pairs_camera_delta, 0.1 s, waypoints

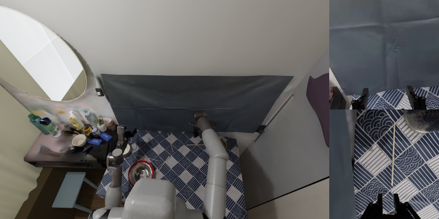R 242 207 1208, 1 64 77, -1 77 -64, 20. L -259 148 1134, 14 -55 82, 99 9 -11, 70. Camera 1183, -3 -66 -75

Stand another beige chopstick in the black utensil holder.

R: position x=-20 y=+48 z=+38 rotation rx=-1.2 ry=+0.8 rz=-1.3 grip=+1
